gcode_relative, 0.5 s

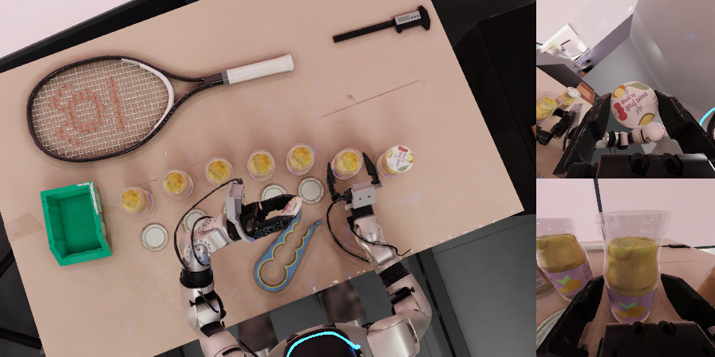R 359 -208 54, 100 -5 -7, -5 -100 0, 79. L 292 -39 289, 1 -91 41, -59 33 74, 58. Camera 250 20 1392, 10 -3 -99, -32 -95 0

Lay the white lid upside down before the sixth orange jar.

T1 G91 G1 X-62.0 Y4.4 Z48.3 A-3.2 B-5.6 C4.4 S80.5
T2 G91 G1 X0.0 Y0.0 Z0.0 A0.0 B0.2 C-0.1 S44.3
